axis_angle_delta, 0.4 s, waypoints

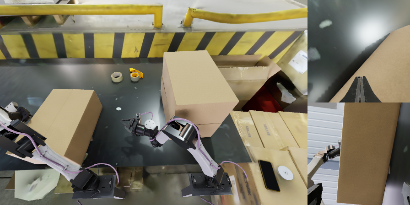R 302 172 128, 32 95 2, 13 -2 -99, 88. L 344 746 172, 57 11 -81, 62 -71 34, 0. Camera -98 -6 839, 63 -1 -78, -2 -100 0

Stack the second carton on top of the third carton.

right position: 0.0 0.0 0.1; rotation: 0.02 -0.93 -0.37 0.4; gripper: 8.9
left position: -0.1 -2.9 -0.2; rotation: -0.47 0.30 -0.83 2.8
